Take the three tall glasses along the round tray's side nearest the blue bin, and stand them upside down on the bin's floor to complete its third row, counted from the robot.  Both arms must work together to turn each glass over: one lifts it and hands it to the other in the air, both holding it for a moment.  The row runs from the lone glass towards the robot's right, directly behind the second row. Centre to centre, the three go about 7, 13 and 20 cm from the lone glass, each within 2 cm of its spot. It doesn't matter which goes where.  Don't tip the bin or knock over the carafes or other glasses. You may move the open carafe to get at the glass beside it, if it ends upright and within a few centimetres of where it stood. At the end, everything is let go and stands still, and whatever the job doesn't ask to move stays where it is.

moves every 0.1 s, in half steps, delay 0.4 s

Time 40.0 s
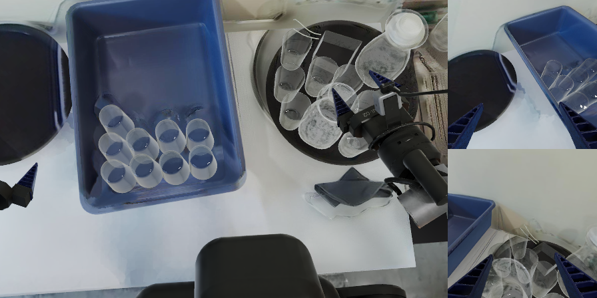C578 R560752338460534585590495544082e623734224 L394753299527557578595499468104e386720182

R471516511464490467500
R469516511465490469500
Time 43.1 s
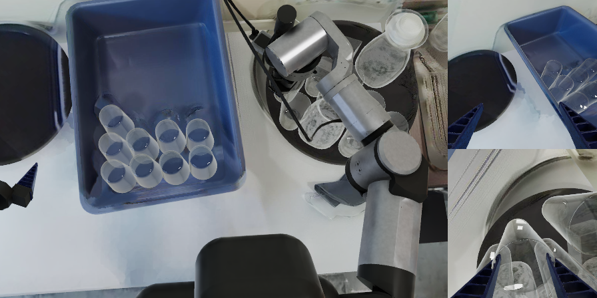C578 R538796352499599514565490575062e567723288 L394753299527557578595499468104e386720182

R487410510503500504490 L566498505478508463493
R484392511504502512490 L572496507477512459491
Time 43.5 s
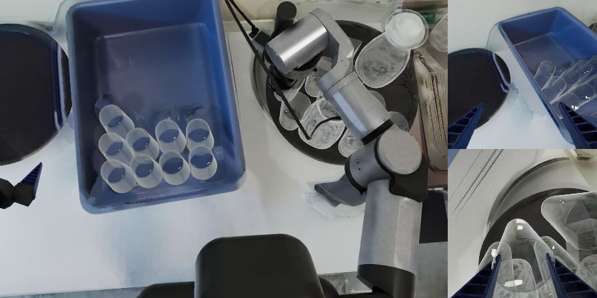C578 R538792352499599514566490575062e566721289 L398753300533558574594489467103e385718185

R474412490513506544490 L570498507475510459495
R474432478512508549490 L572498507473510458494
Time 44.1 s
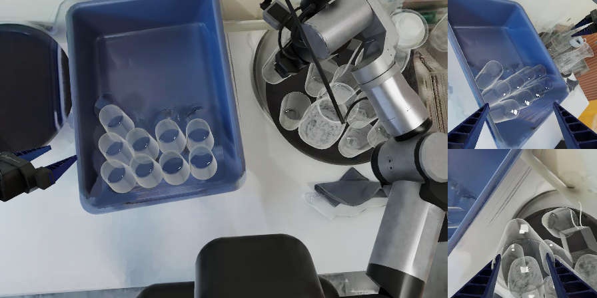C578 R532763352473594521570504571062e579713286 L422751301567552553573441466088e379713201

R446486430498506549490 L572496507475512459500
R443490426496506549490 L572496507475512459500
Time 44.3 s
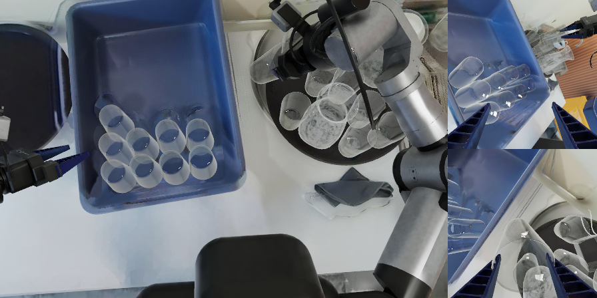C578 R528758348457587525571515569062e588715282 L430751302576545546562427470084e379712207

R443488424496506549490 L574492506475512457500e516598546
R445488424496506549490 L572492508477510459500e523600541
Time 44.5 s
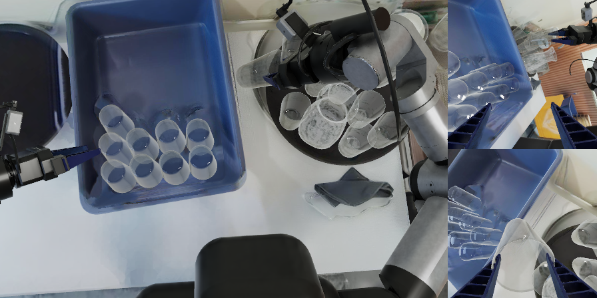C578 R523755343443578527568528568062e596719277 L437750302584537539548416475082e378712213

R445488424498506549490 L570490509479510461500
R445488424496506551490e509592419 L549494504483508472500
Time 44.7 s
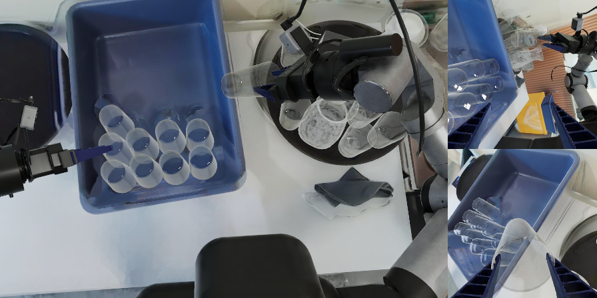C578 R517753335430566527564540565062e603725271 L444750303591527533534408482082e379717219

R443488422496506551490e494598416 L531496503489506482500
R448488427496508549490 L512498502496502490500e513530506
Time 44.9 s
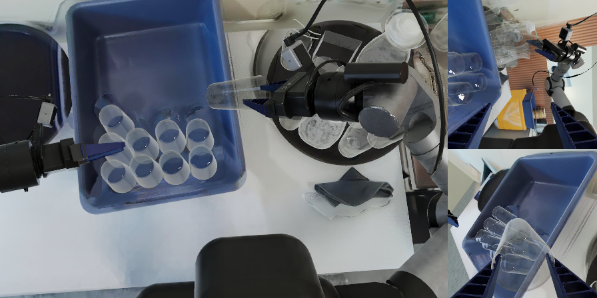C578 R511752328420553528557552563062e607732264 L452749303595516527519402490082e380726223

R448486427496506547490 L504500501e508522499
R463490447496504535490
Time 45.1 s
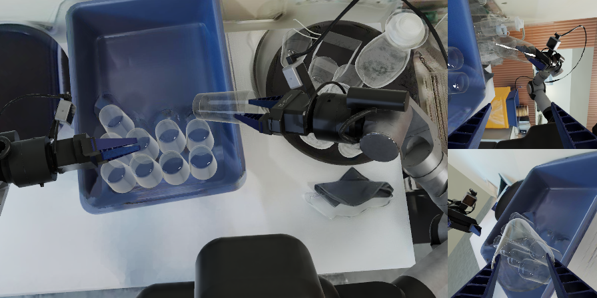C578 R505751320413538530548563561062e609740256 L459749304597505523506400497082e383734227

R476494465498502523490
R490494485500502510490
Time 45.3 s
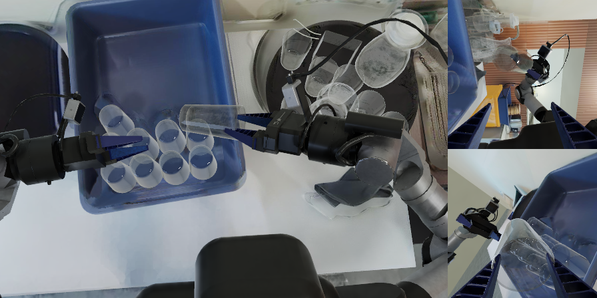C578 R499750313408522532538571559062e608750247 L461748304598501521501400500082e384737228

R495496493
R498494500
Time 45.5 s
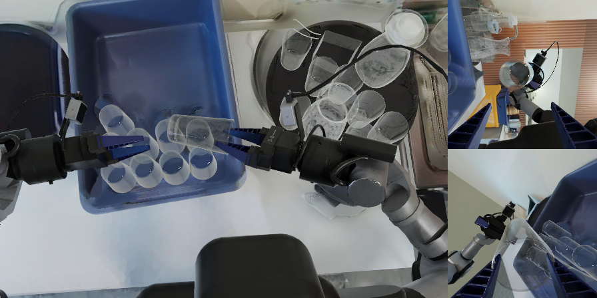C578 R495749306406509533527577557062e606758239 L461748304598500521500400499082e385739228

R500496500
R500496500
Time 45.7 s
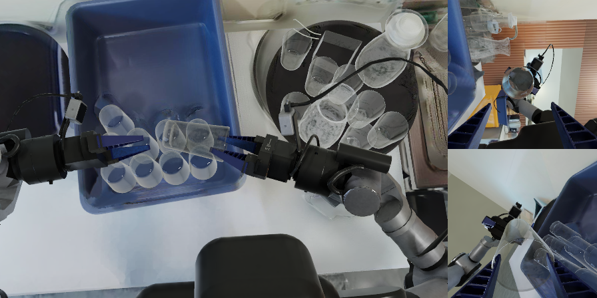C578 R493749304406503534523579557062e604761236 L461748304598500521500400499082e385739228

R500496500
hold
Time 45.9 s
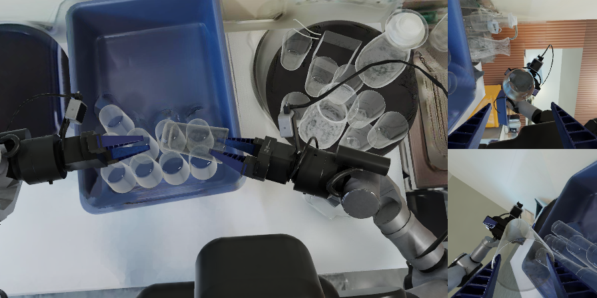C578 R492749303406503534523579556062e604761235 L461748304598500521500400500082e385739228

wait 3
L516502501
L533506503
L549504504
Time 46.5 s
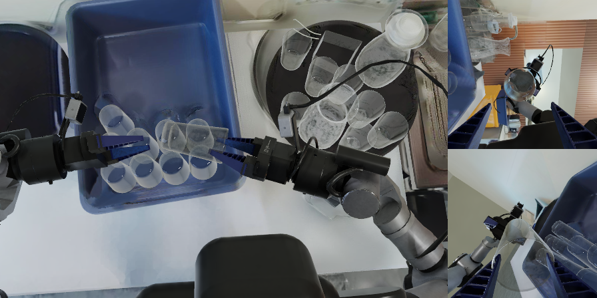C578 R492748303406502534523579556062e604761235 L461748304598500521500400500082e385739228

L556502507
L552498506
L543496505
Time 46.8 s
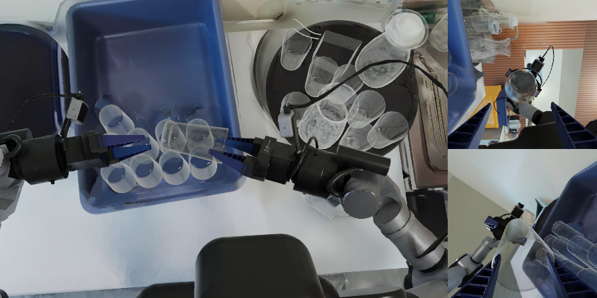C578 R492748303406502534523579556062e604761235 L463749305598500522500400500082e385740228

L529496505
L521498503
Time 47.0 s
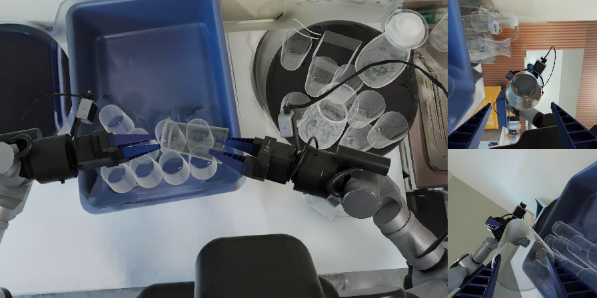C578 R492748303406502534523579556062e604761235 L468749305598500522500400500082e386741229

L511498502500502498460
L506498501500502498460
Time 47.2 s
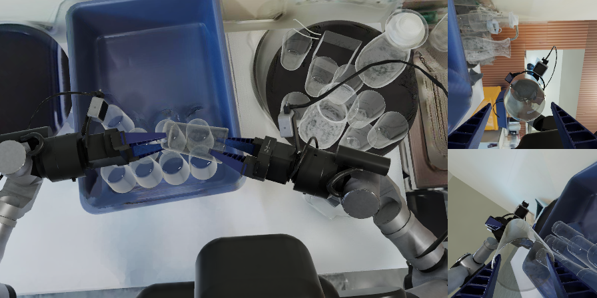C578 R492748303406502534523579556062e604761235 L473750306598500522500400500082e387742231

L502498502500500500460
L502498500500500500460
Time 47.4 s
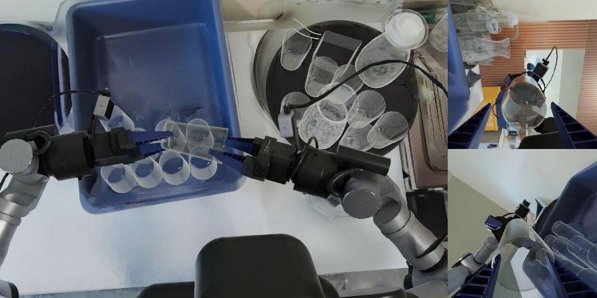C578 R492748303406502534523579556062e604761235 L475749307598500522500400500082e388743232

L502500500500500500460
L502500500500500500460
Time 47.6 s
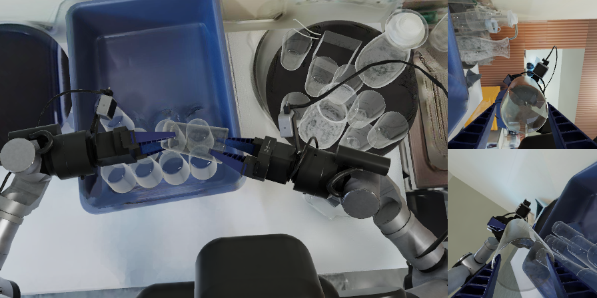C578 R492748303406502534523579556062e604761235 L476749307598499521499400500060e388743232

R500500500500500500524
R500500500500500500524
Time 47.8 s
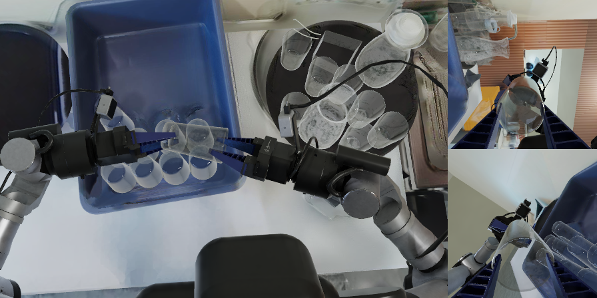C578 R492748303406502534523579556061e604761235 L476749307598499521499400500053e388743233

R519500493499498494520 L494500501503502508490
R541502489498496488500 L487498504508504515490
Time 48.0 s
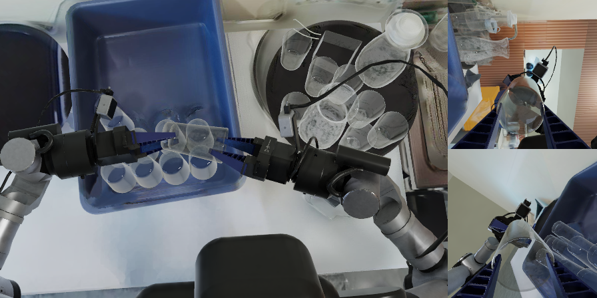C578 R493748303406502534523579556061e604761235 L476749307598499521499400500053e388743233

R565512502495494472500 L478502516515508530490
R578520516495490456500 L472508527521510539490
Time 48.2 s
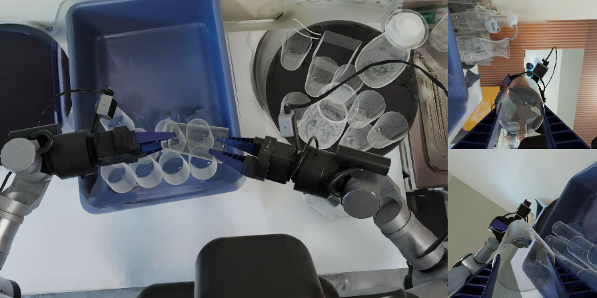C578 R492748303406502534523579556072e604761235 L476750307598499521499400500053e388743233

R568520542496488450500 L472504537523512543490
R550522557496488448500 L476508536522512545490
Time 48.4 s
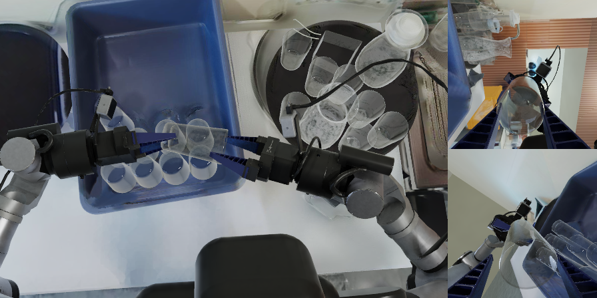C578 R495748302406504533524579556083e606759235 L476750307598503520503400499053e387741233

R542524560494488448500 L476506538524512545490
R542524560494486448500 L476508538523512543490
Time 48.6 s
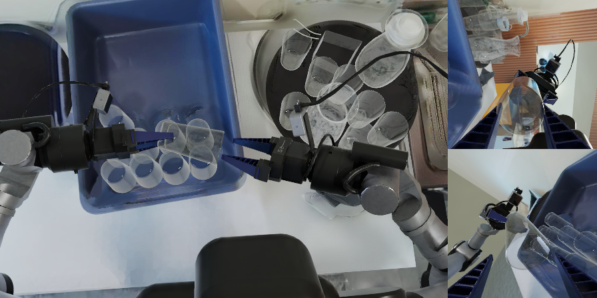C578 R502750302406517530531577556083e611752237 L473751308598514517515401492053e387737237

R542524560494486448500 L474506539523512543490
R543522562496488448500 L474506539521512543490
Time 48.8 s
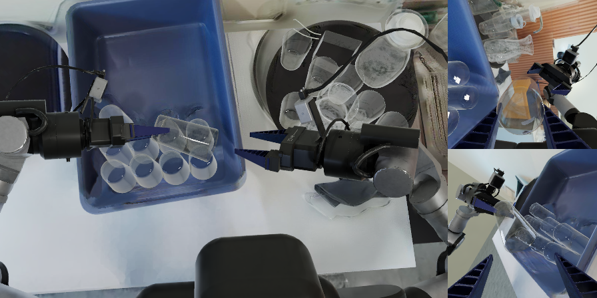C578 R508752306409534525542571556083e614743245 L470753312595529514531406484053e387732242

R542522560494488448500 L476506538521510543490
R542522558494488448500 L478506538523512543490
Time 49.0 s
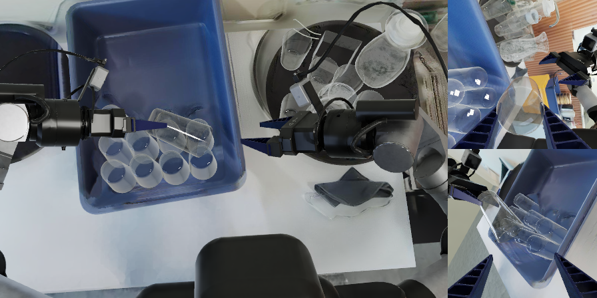C578 R512755312416551519552564557083e612735255 L468755315589543513545414474053e388727246

R542526556494488448496 L479506536524514545490
R543532554492488449500 L479506536523512543490
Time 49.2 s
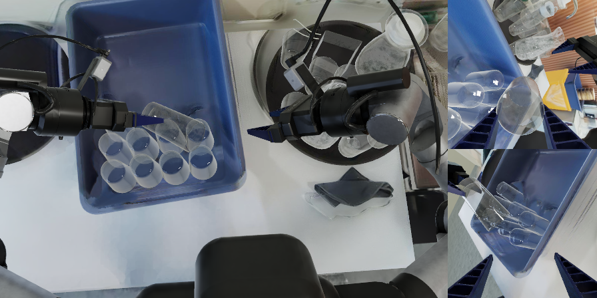C578 R517758318427567513560554559083e608728265 L465756319582556513557425466053e389722251

R544548544492488449500 L479506536521512543490
R546560535494488448500 L479508534521514543490e527486530
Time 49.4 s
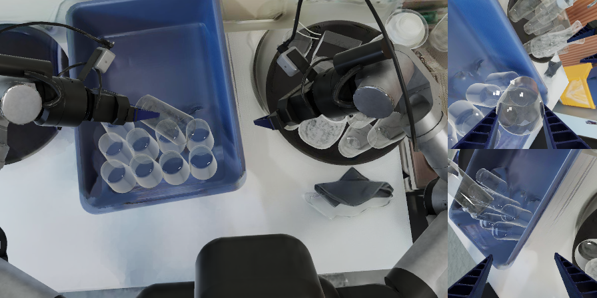C578 R521760323440580509566543561083e600722274 L462758323572568515567438458053e391719254

R546576523492490451500e421480527 L481506535521514541490e525490526
R545586515492490451500e422492519 L481506533521512541490
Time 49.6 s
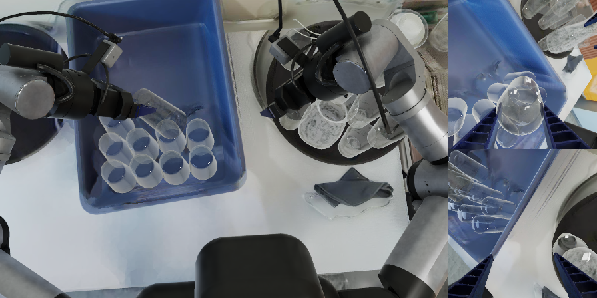C578 R526763329456590504570532564081e591718280 L459759327561577518573454450053e394715258

R540570510496494462500 L488502524517508530490
R525548502496496476500 L496502513509506519490
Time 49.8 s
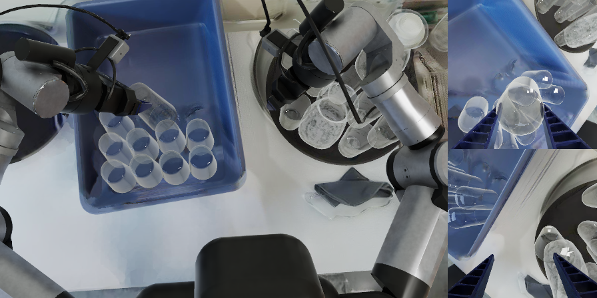C578 R530769333473596500571520567080e581714285 L456760331548585522577471444053e396713260

R514522502498498490500 L497500507503504508490
R506508499
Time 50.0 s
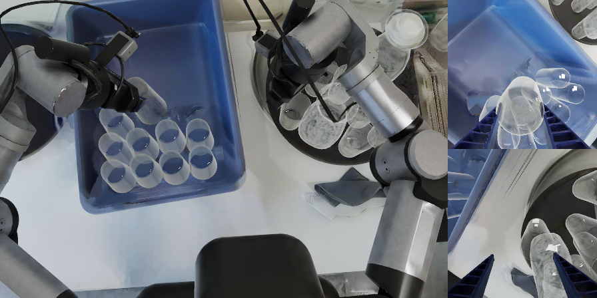C578 R534777335490599497571509570080e573713288 L453762334536590527578487439053e399712263

R506500501 L500496502
L498496502
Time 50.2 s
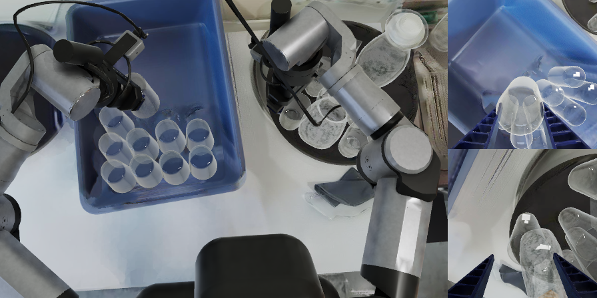C578 R537783336502600495570502572080e568714289 L452762336528591530577498436053e400711264

L498496502
hold
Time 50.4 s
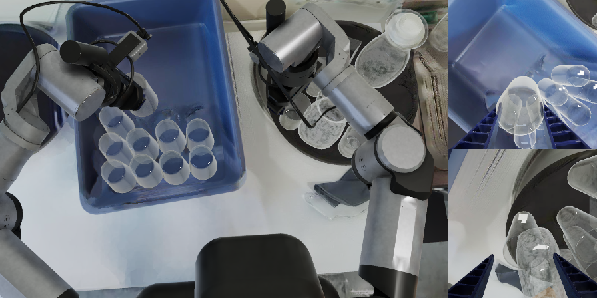C578 R538785336505600495569500573080e566714289 L452762337526592531576500435053e400711265

hold
hold
